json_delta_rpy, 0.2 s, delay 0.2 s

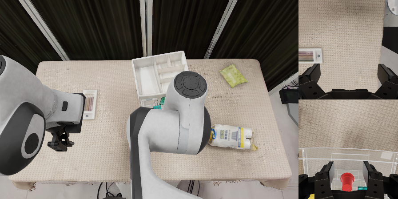R 400 -65 186, 7 0 -100, -27 96 -2, 43. L 332 249 302, 0 -2 -100, -100 -2 0, 85. Camera 196 15 854, 39 1 -92, 2 -100 0

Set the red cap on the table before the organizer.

{"right": {"position": {"x": 10.6, "y": 1.5, "z": 0.5}, "rotation": {"roll": -0.3, "pitch": 0.4, "yaw": 6.0}}}
